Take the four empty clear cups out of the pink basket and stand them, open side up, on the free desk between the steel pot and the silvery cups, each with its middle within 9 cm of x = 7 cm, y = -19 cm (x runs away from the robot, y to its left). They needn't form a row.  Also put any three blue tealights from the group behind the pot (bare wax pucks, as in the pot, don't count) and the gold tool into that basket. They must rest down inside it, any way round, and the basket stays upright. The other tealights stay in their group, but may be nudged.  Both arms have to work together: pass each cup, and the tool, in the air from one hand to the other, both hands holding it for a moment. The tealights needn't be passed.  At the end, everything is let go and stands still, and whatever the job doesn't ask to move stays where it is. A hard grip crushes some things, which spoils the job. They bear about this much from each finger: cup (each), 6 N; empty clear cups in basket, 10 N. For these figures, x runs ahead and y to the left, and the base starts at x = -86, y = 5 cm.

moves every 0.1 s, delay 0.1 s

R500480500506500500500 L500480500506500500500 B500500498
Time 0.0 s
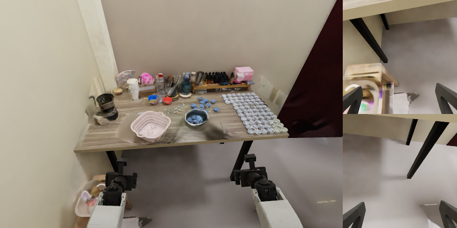C540 R588683364508562578599485501089e580651212 L441684362491562578599514500089e452651210 E500540

R497460501512500501500 L496458501512499501500
R496448501516500501500 L496447501515499501500
R497449501515500500500 L494447501515499501500
R495452500515499501500 L493448500515499500500
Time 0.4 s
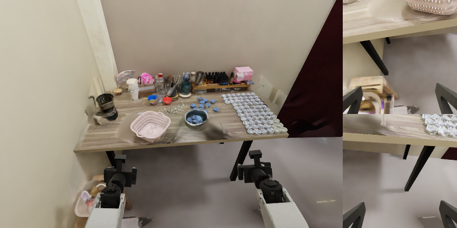C540 R589666364508547588599485499089e580651209 L442667362492547588599514502089e452651206 E500540

R495451500515499501500 L494449499515499500500
R496450499515500501500 L494449499515499501500
R496449500515500501500 L495449500515499501500
R496470500509500501500 L494468500509499500500
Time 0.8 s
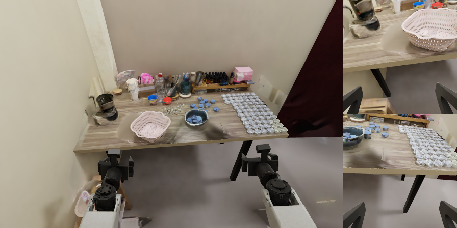C540 R588646364508528596599486496089e580651206 L442647362492528596599513504089e453651203 E500540

R497490500 L494487500503499500500
R496499500 L495499500
R497502500 L495500500
R497502500 L495499500
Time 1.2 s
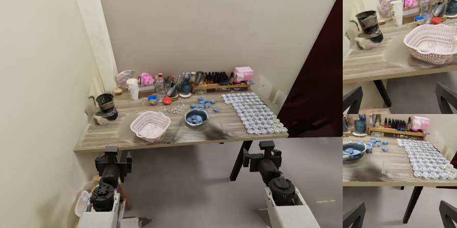C540 R588642364508524597599486496089e579651205 L442644362492525597599513505089e453651203 E500540

R497502500 L495499500
R497501500 L496499500
L497499500
hold
B505498500
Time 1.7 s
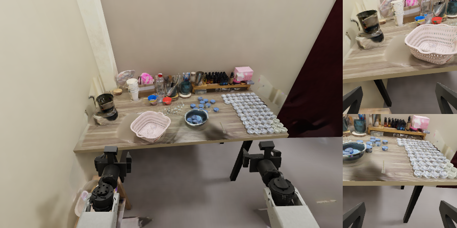C540 R588642364508524597599486495089e579651206 L441644362491525597599513506089e453651203 E500540

B509496500
B514494500
B517493500
B518492500
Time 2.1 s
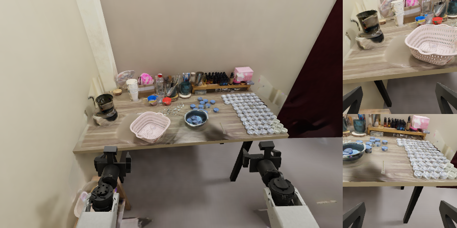C540 R586648366508524597599486496089e577657207 L439649363491525596599513506089e451656204 E500540

B518491500
B518491500
B518491500
B519491500
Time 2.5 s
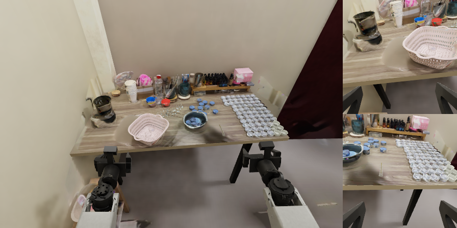C540 R587642364507524597599486496089e578651205 L440643361491525596599513506089e452651202 E500540

B519492500
B519492500
B519491500
B518491500
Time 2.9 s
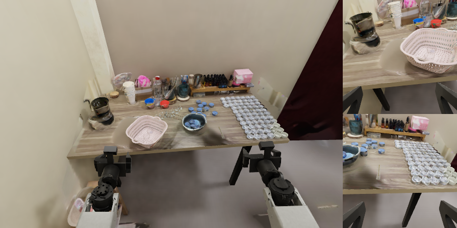C540 R587650366507524597599486496089e579659207 L440651363491525596599513506089e453658204 E500540

B518491500
B518491500
B518491500
B518492500
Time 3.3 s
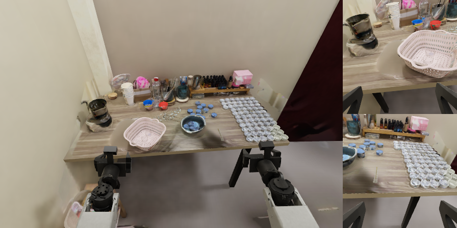C540 R584644367509524597599486494089e574653208 L437645366492525597599513505089e447653207 E500540

B518492500
B518492500
B519491500
B519491500
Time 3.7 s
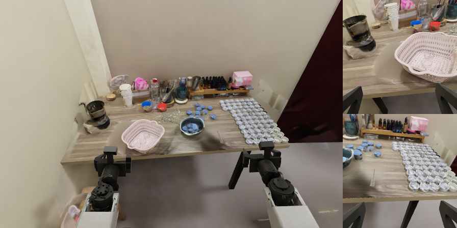C541 R588648364507524597599486496089e580657205 L441649361490525596599513507089e454657202 E500540

B519491500
B518491500
B518491500
B518491500
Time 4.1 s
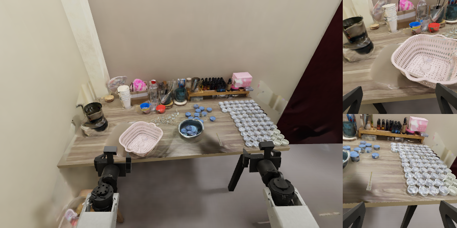C541 R585647365508524597599486496089e576656206 L438648362491525596599513506089e450656203 E500540

B518492500
B518492500
B518492500
B518491500
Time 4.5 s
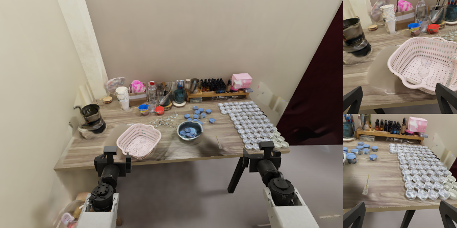C540 R588648372507524597599486496089e580657213 L441649368490525596599513507089e454657209 E500540

B519491500
B519491500
B519491500
B519491500
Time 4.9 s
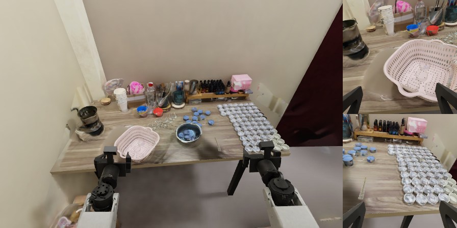C541 R587649364507524597599486497089e579658205 L440650360490525596599513507089e453658201 E500540

B518491500
B518492500
B518492500
B518492500
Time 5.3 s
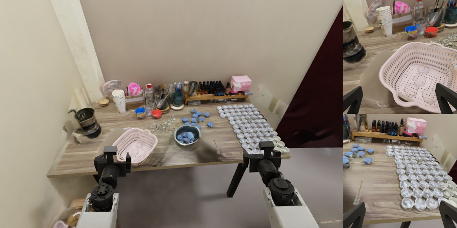C540 R587647366508524597599486496089e578656207 L440648363491525596599513506089e452656204 E500540

B518491500
B519491500
B519491500
B519491500
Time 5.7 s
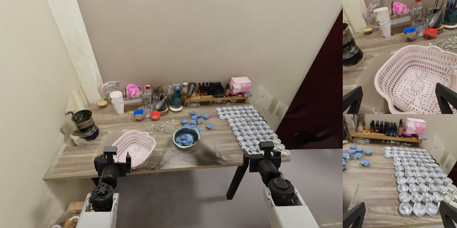C540 R588649364508524597599486496089e579658205 L441650362491525596599513506089e453658203 E500540

B519491500
B518491500
B518491500
B518492500
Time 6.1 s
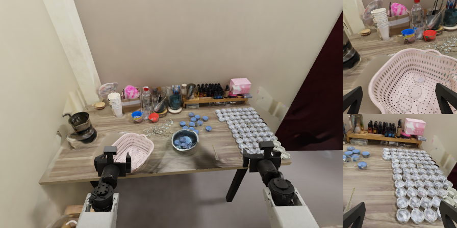C541 R586647363507524597599486496089e577656205 L439648360490525596599513507089e451655201 E500540

B518492500
B518492500
B518491500
B518491500
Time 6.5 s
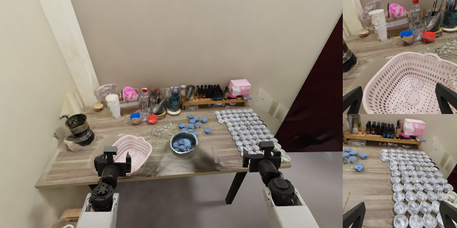C539 R590647369506524597599486497089e583655210 L443648364489525596599513507089e457655205 E500540

B519491500
B519491500
B519491500
B518491500
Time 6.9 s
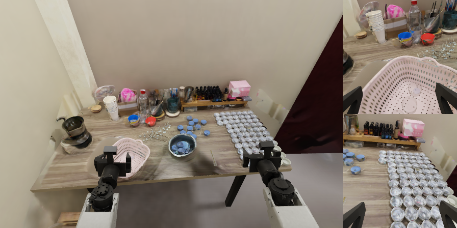C540 R587645365508524597599486496089e578654206 L440646362491525596599513506089e452654203 E500540

B518492500
B518492500
B518492500
B518491500
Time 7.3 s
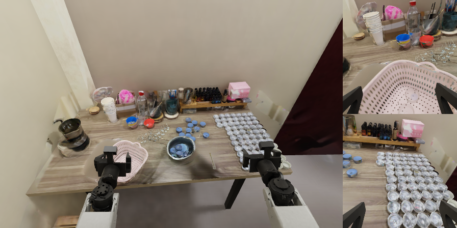C540 R583646365507524597599486496089e575655206 L436647362490525596599513506089e449654203 E500540

B518491500
B519491500
B519491500
B519491500
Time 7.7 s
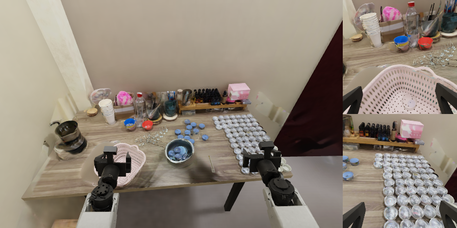C540 R587647365507524597599486496089e579656206 L440648362490525596599513506089e453655203 E500540

B519491500
B518492500
B518492500
B518492500
